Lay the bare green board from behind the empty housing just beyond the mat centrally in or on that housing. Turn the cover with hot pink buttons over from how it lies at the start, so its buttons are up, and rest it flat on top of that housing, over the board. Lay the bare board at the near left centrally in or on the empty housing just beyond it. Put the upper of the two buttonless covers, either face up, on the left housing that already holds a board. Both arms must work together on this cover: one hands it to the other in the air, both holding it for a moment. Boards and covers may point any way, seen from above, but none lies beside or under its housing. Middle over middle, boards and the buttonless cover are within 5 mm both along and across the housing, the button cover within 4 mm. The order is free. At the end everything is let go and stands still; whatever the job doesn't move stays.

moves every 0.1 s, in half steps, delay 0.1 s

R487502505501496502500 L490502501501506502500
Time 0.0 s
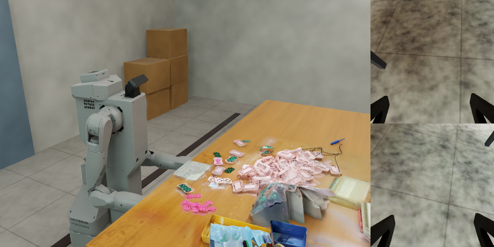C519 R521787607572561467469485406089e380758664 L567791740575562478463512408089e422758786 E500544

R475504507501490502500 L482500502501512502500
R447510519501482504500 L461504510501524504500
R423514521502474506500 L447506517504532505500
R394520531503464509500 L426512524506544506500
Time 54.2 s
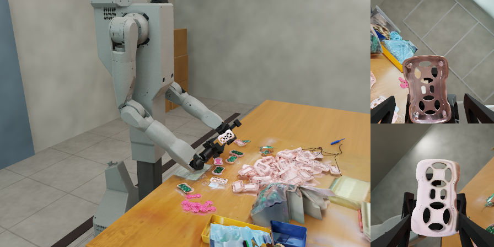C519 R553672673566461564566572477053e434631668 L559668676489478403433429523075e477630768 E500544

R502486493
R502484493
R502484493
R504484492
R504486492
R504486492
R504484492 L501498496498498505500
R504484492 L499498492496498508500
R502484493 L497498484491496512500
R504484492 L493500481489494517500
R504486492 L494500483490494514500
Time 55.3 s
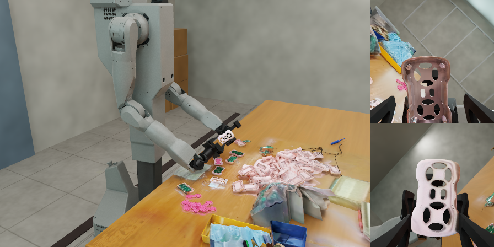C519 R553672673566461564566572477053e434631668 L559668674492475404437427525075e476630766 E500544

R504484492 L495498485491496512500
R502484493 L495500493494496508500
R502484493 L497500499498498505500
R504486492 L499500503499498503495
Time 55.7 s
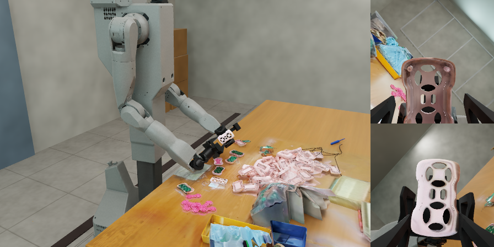C519 R553672673566461564566572477053e434631668 L558668671496470405441424527075e474631763 E500544

R504486492 L501498502498500501495
R504484492 L501498502498500501490
R502484493 L501498502498498501490
R502484493 L501496502498498501490
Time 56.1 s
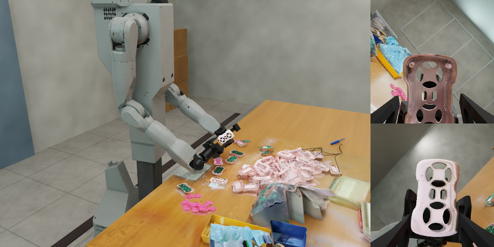C519 R553672673566461564566572477053e434631668 L558669671496470405442423527064e474631762 E500544

R504484492 L500496500498500501490
R504486492 L500496500500500500490
R504484492 L501496502500500500490
R502484493 L501498502500498500490
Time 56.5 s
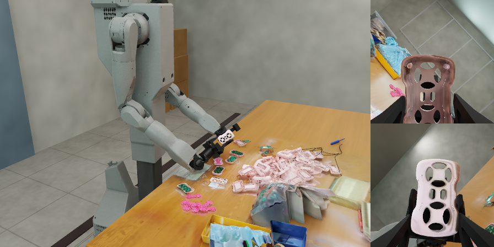C519 R553672673566461564566572477053e434631668 L557668671496469405442423527053e474631762 E500544

R502484493 L501498502500498500495
R502484493 L501498502500500500495
R502486495 L501498502500500500495
R501490496 L501498502500498500505
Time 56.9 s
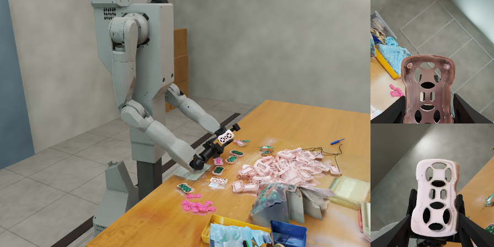C519 R553672673566461564566572477053e434631668 L557668671496469405442423527052e474631762 E500544

R501492496
R501492496
R501492497
R499494498
R499494498
R501494497
R501494497
R501494497
R501494497
R501496497
R500496500
R501496497
R501496497
R499496498500500500520
R499496498500500500520
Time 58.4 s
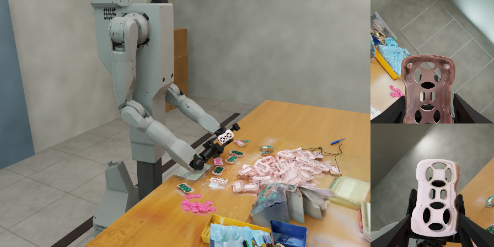C519 R553672673565460564566571477055e434631668 L558668671497469405441424527052e474631762 E500544

R502496499501500502513
L495498498
R501500504 L495498498
R502502506 L497496499
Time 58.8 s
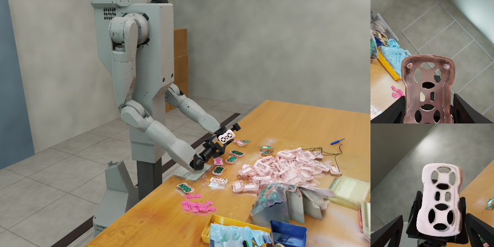C519 R553671672565459564567570477070e434631667 L558668671498470405441423526052e474631762 E500544

R501502504 L497496499
R498500494 L499496503
R494498483 L499496504
R484500461499498503500e478500457 L502500512502504495500
R476500445497496503500e472500440 L505504520504506492500
R458514436489492506500 L508516529516514479500
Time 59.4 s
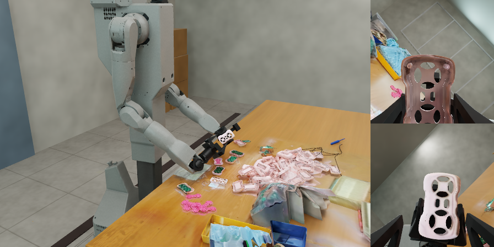C519 R551670667565458564568570477070e432631664 L558669672496469405441423527052e475630763 E500544

R450520443489490506500 L516524539528522465500
R440530458487488507500 L524534551538528451500
R435540468486486509500 L533538556543532442500
R434538470486486509500e461490438 L531540557547536441500
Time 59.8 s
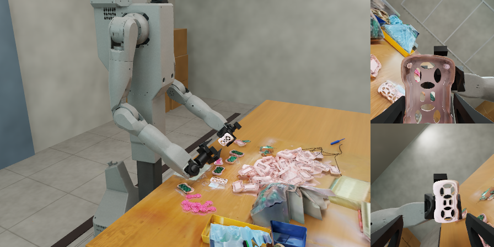C519 R542673656560465571568569476070e427631652 L558676678475493403427435523052e485628771 E500544

R440536468488486508500e463488432 L528540554545536442500
R453528474490488508500 L529536551542536440500
R467522480492492507500 L529538551544536440500e563462556
R483512495496496506500 L527538552545536442500
